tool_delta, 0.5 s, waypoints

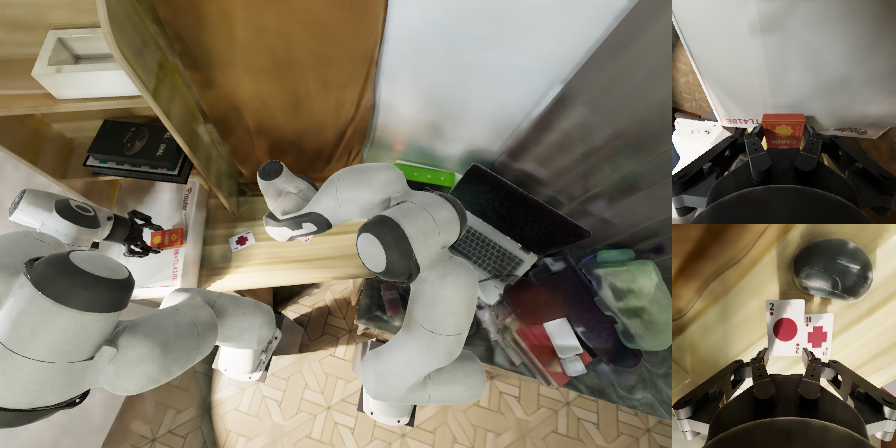R -162 1009 429, 1 100 -2, 85 -2 -53, 52. L -541 887 316, 42 90 7, -17 0 99, 60. Camera 1055, 1 92 39, 100 -1 0

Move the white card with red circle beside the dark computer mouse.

R495505493503500495480 L500500500500500500472
